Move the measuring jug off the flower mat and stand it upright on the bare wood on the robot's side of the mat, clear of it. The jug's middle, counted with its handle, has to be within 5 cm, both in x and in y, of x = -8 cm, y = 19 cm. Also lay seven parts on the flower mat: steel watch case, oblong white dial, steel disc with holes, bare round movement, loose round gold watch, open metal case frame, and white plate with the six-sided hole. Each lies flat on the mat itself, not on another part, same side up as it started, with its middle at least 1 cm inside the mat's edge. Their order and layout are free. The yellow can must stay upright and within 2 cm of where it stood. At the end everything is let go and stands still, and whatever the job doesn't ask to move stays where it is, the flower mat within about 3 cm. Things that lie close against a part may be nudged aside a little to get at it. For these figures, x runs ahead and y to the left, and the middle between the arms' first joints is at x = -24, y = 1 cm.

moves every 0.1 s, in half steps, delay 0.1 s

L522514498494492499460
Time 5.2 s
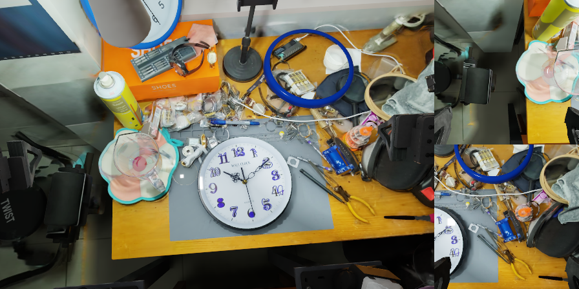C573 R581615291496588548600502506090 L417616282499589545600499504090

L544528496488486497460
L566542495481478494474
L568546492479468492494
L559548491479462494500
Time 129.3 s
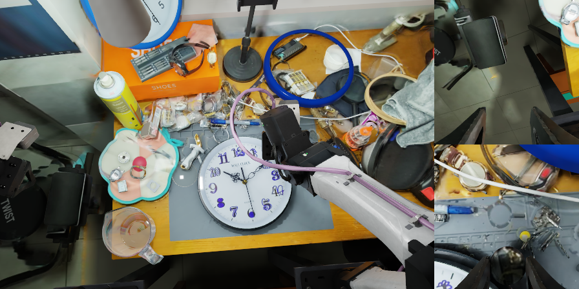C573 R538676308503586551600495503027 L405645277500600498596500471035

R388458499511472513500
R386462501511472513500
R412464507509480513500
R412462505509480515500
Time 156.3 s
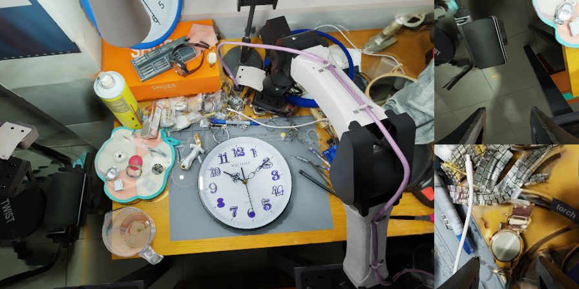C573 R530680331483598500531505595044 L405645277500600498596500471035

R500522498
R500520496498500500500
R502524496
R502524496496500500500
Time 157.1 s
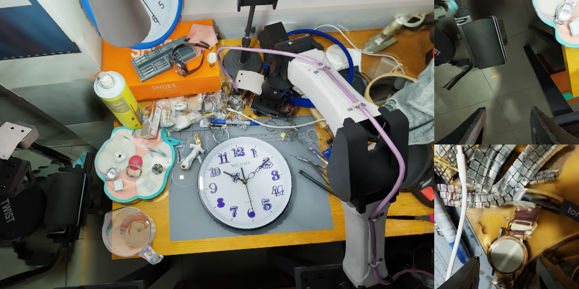C573 R530684331483599499531507595044 L405645277500600498596500471035

R500506498
R500506498
R502504498
hold
hold
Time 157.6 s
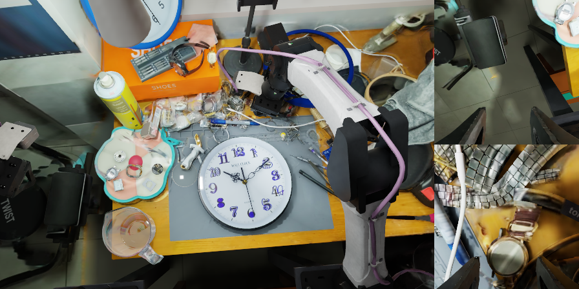C573 R530685331483599499531507595044 L405645277500600498596500471035

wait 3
R498502500
R498506500
R496510500
R496514500
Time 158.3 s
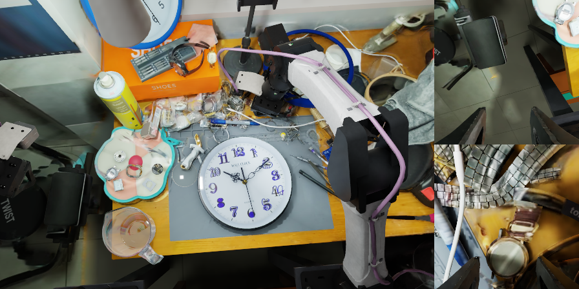C573 R530685331483598499531507595044 L405645277500600498596500471035

R496516500
R494518499
R494520499
R494520499
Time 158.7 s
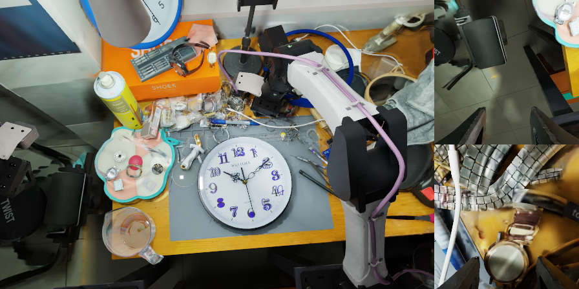C573 R530687331482598499531507595044 L405645277500600498596500471035

R494516499
R494510499
R494506499
R494504499
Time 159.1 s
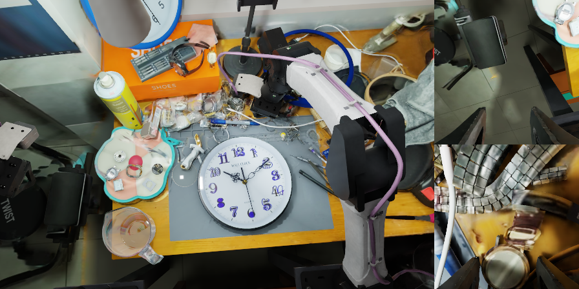C573 R530688331482598499531507595044 L405645277500600498596500471035

R494504499
R494504499
R494504499
R496502500
hold
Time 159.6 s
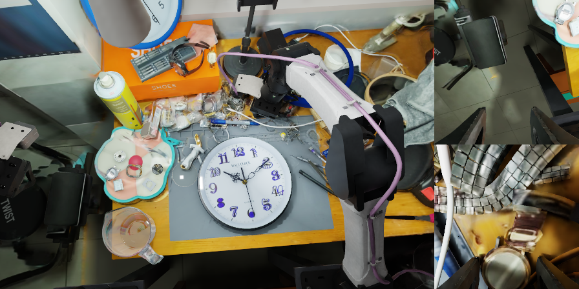C573 R530689331483598498531507595044 L405645277500600498596500471035

hold
R498498502
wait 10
R498498500502498500495
R498498500500498500495
R500498500500500498491
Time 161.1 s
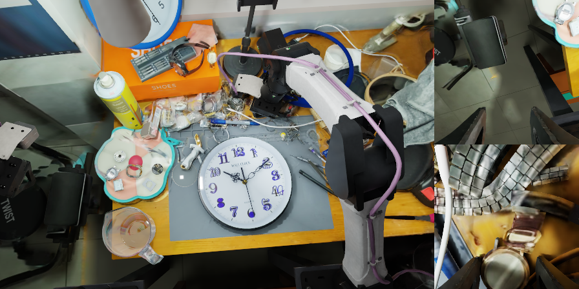C573 R530689331483598499531507595041 L405645277500600498596500471035

R500498498500500498491
R502500496500500498491
R502502496500500498491
R504502496498500498495
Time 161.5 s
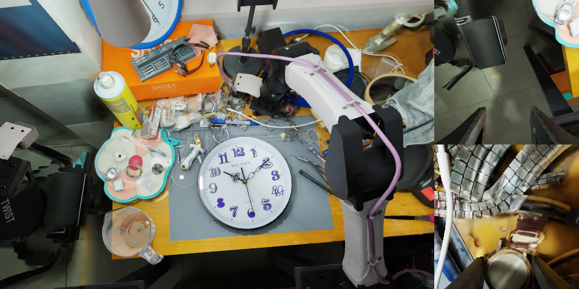C573 R530689332482598499531506595036 L405645277500600498596500471035

R504502496500500498495
R504502496500500498495
R504502496500500498506
R504500498
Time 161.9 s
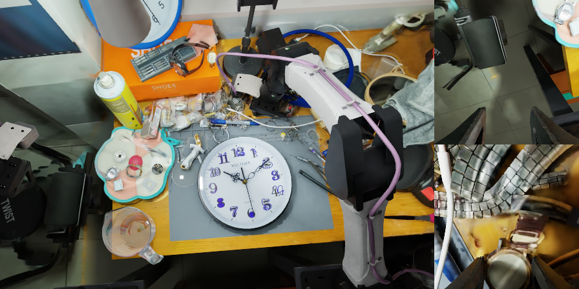C573 R530689332482598499531506595036 L405645277500600498596500471035

R504502498
R504502498
R504502498
R504500498
R504500498
R504502498
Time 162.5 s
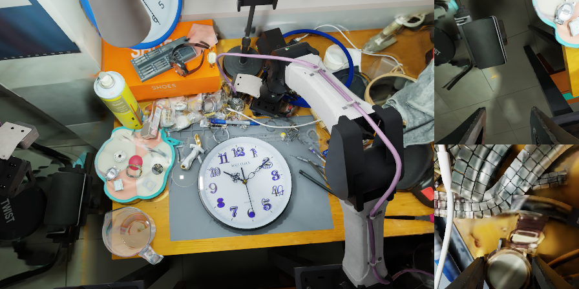C573 R530689332482598499531506595036 L405645277500600498596500471035

R502500498
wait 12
R504488498500500502500
R506474498502500502500
R508462497504500504500
R508450497508500503500
R504430502510500505500
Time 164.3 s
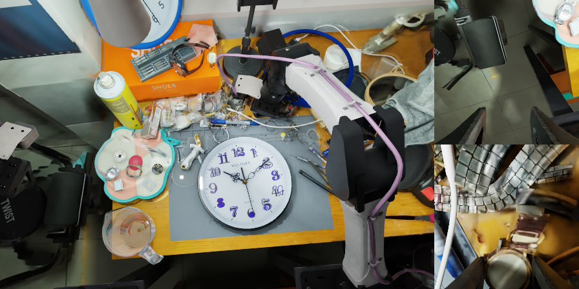C573 R531688330484599499531506595036 L405645277500600498596500471035

R500414506511500507500
R491396513515500509500
R481382514515500511500
R456394500517500511500
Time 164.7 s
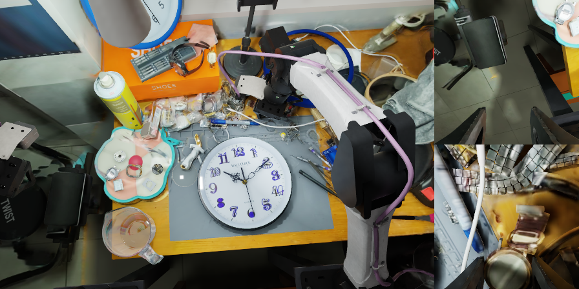C573 R532682327485599497531508595036 L405645277500600498596500471035

R435414485515500513500
R421438470513500511500
R412458461509500511500
R415468463509502511500
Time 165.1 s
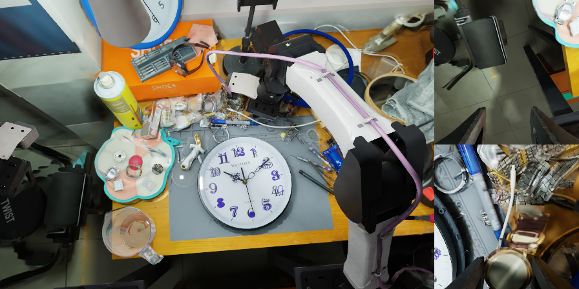C573 R525673322484599499529506595036 L405645277500600498596500471035

R415468469513506513500
R433464490515506513500
R429460492517506515500
R425460492517506515500
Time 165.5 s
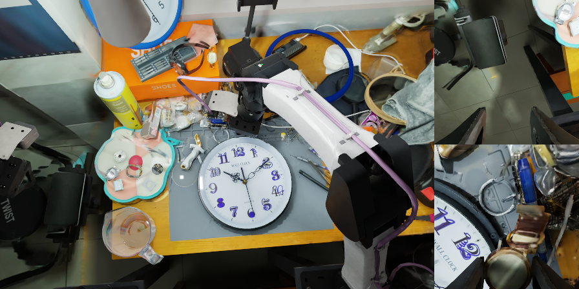C573 R514674312485599496528509595036 L405645277500600498596500471035

R416462481517506515500
R427462488517504515500
R425462486515504517500
R423462486515506517500
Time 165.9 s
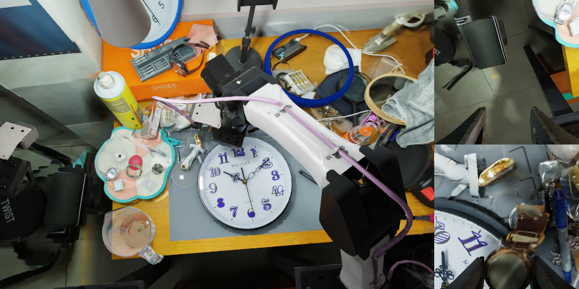C573 R505673306485599497528507596036 L405645277500600498596500471035

R414462479515506517500
R427462486515506517500
R418462485513504517500
R417462489514506519500
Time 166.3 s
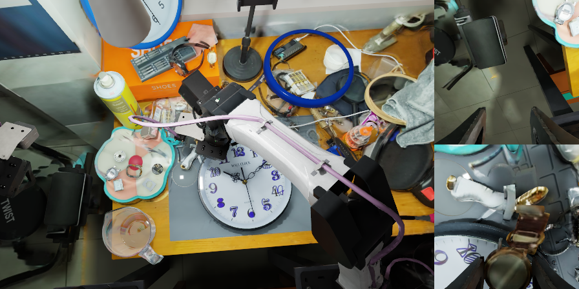C573 R496674299485599498528507596036 L405645277500600498596500471035

R404462486514506519500
R415462497514506519500
R404466504514504519500
R401478510512506519500
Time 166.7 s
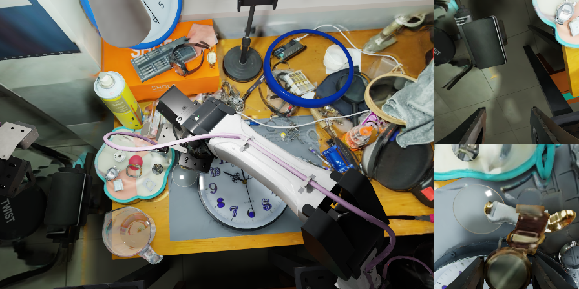C573 R487672293484599499528505596036 L405645277500600498596500471035

R388488509509506517500
R412496505505504514500
R413500517505504512500
R412502531505504512500
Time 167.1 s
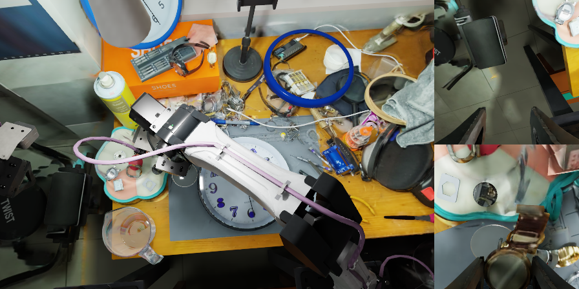C573 R475672292481598502529504596036 L405645277500600498596500471035

R403504544505504514500
R423504535505504512500
R437510519503502510500
R449510510501500508500
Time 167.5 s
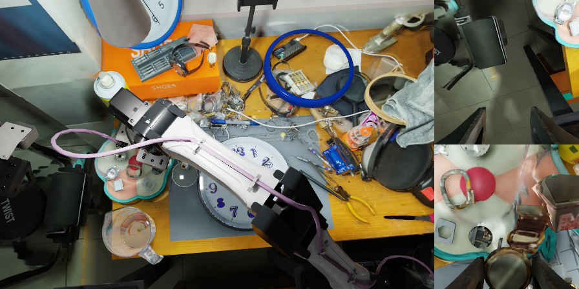C573 R464674297479598504530503595036 L405645277500600498596500471035

R447510514503500510500
R449510514503500512500
R457510512503502510500
R463502509503502510500
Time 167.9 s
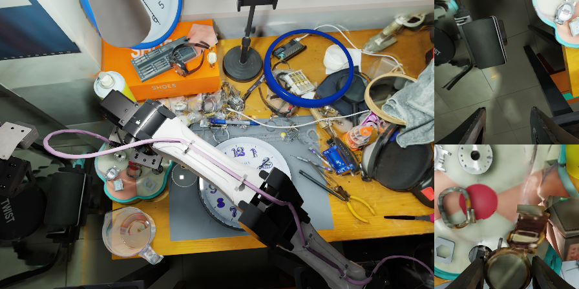C573 R460678298480598503530503595036 L405645277500600498596500471035

R467500509503500512500
R470502506505500512500
R470506506505500512500
R467508509505500512500
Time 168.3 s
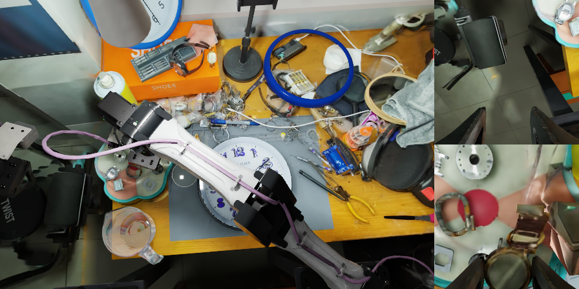C573 R459680298481598502531504595036 L405645277500600498596500471035

R461498513507500515500
R461494515507500515500
R463494515507500515500
R465494515505500516500
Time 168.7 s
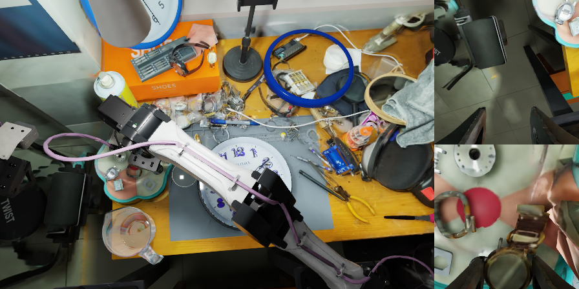C573 R459682297482598502531504595036 L405645277500600498596500471035

R465492515507500515500
R465494513505500516500
R467494513505500514500
R471494510505500512500
R477494508503500510500
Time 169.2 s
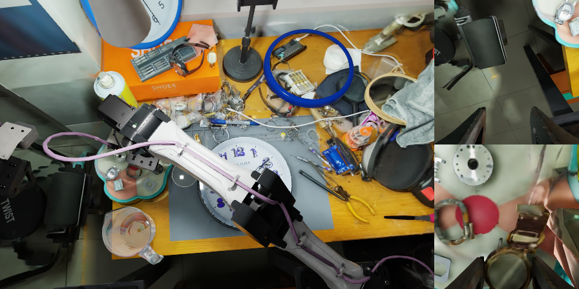C573 R457682298479598504531503595036 L405645277500600498596500471035

R484494503503500508500
R490494501
R496496500
R502496498
